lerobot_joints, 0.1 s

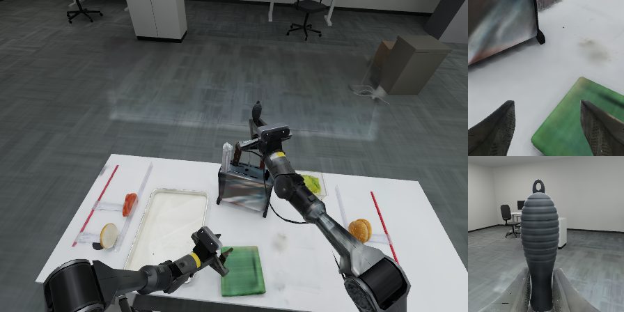R joints 32 98 -87 28 -18 -25, 482 -21 449, 90 41 14, 41 -91 -3, 18. L joints -49 83 -17 -9 -35 3, 230 50 127, 63 -61 -49, -69 -72 0, 54. Camera -57 24 897, 66 2 -75, 6 -100 3
{"right_j1.pos": 31.6, "right_j2.pos": 97.6, "right_j3.pos": -86.9, "right_j4.pos": 28.3, "right_j5.pos": -18.2, "right_j6.pos": -25.5, "right_grip.pos": 15, "left_j1.pos": -49.0, "left_j2.pos": 83.2, "left_j3.pos": -16.9, "left_j4.pos": -8.9, "left_j5.pos": -35.0, "left_j6.pos": 2.8, "left_grip.pos": 47}

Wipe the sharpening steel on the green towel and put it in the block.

{"right_j1.pos": 31.7, "right_j2.pos": 98.0, "right_j3.pos": -86.7, "right_j4.pos": 28.0, "right_j5.pos": -18.9, "right_j6.pos": -25.2, "right_grip.pos": 0, "left_j1.pos": -48.9, "left_j2.pos": 83.2, "left_j3.pos": -16.9, "left_j4.pos": -8.9, "left_j5.pos": -35.0, "left_j6.pos": 2.8, "left_grip.pos": 49}
